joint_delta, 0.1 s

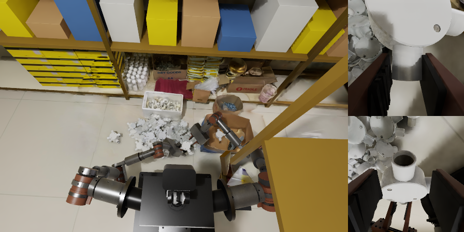R joints -52 71 56 -80 62 95 99, 406 -130 279, -21 38 -90, -82 -57 -5, 41. L joints -100 -96 148 -99 -7 72 -20, 349 -33 245, 16 -57 -81, -81 -54 22, 23. Camera -89 23 1607, 47 0 -88, 3 -100 2

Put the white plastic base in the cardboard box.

R500500500500500500500501 L500493503492508513491477
